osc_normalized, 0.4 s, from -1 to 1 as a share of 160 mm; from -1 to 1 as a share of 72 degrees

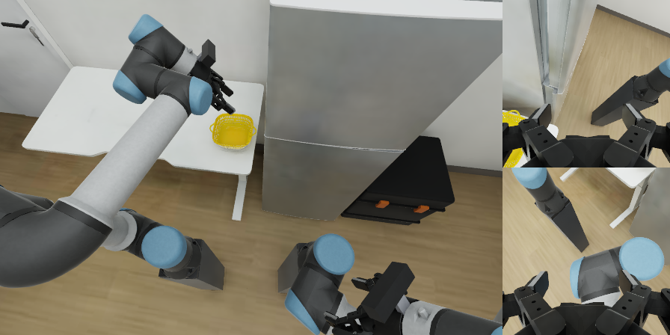R -125 -198 540, 23 40 -89, 69 -71 -14, 85. L 392 67 527, -7 -67 -74, -96 -15 23, 85. Camera -140 -18 1116, 47 2 -88, 4 -100 -1

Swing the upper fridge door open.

[0.000, 0.000, 0.000, 0.000, 0.000, 0.000, -1.00, 0.078, -0.162, 0.266, -0.201, -0.110, -0.122, -1.00]
